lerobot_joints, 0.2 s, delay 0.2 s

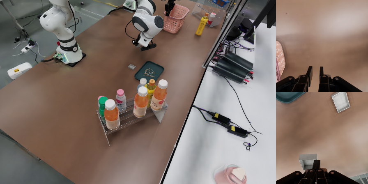R joints 7 23 12 -110 22 105 41, 437 -258 160, -53 29 -80, -52 -86 3, 1. L joints -28 11 -6 -114 -11 131 -16, 505 170 236, 0 -19 -98, -16 -97 19, 18. Camera 888 -1139 884, -24 54 -81, 87 49 6
{"right_j1.pos": 7.3, "right_j2.pos": 23.2, "right_j3.pos": 11.9, "right_j4.pos": -109.7, "right_j5.pos": 22.2, "right_j6.pos": 104.9, "right_j7.pos": 40.7, "right_grip.pos": 1, "left_j1.pos": -28.0, "left_j2.pos": 10.8, "left_j3.pos": -6.5, "left_j4.pos": -114.3, "left_j5.pos": -11.0, "left_j6.pos": 130.8, "left_j7.pos": -16.1, "left_grip.pos": 21}

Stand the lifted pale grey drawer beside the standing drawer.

{"right_j1.pos": 4.1, "right_j2.pos": 32.0, "right_j3.pos": 10.5, "right_j4.pos": -106.3, "right_j5.pos": 8.5, "right_j6.pos": 96.2, "right_j7.pos": 17.7, "right_grip.pos": 1, "left_j1.pos": -29.9, "left_j2.pos": 12.9, "left_j3.pos": -1.9, "left_j4.pos": -109.4, "left_j5.pos": -5.2, "left_j6.pos": 122.4, "left_j7.pos": -49.4, "left_grip.pos": 20}
